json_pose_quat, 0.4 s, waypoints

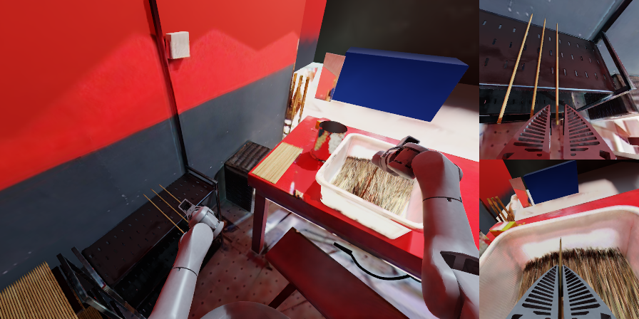R 692 -576 111, 69 -41 -60, -64 -74 -23, 5. L 578 219 -115, 59 28 -76, 72 -61 34, 23. Base. Camera 55 26 642, 78 0 -63, 0 -100 0
{"right": {"position": [0.692, -0.576, 0.111], "rotation": [0.056, 0.819, -0.360, 0.444], "gripper": 0.005}, "left": {"position": [0.578, 0.219, -0.115], "rotation": [0.017, 0.827, 0.442, 0.348], "gripper": 0.023}, "base": [0.000, 0.000, 0.000]}

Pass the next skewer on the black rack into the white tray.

{"right": {"position": [0.692, -0.577, 0.090], "rotation": [0.054, 0.820, -0.357, 0.445], "gripper": 0.000}, "left": {"position": [0.583, 0.221, -0.124], "rotation": [0.021, 0.827, 0.440, 0.349], "gripper": 0.025}}
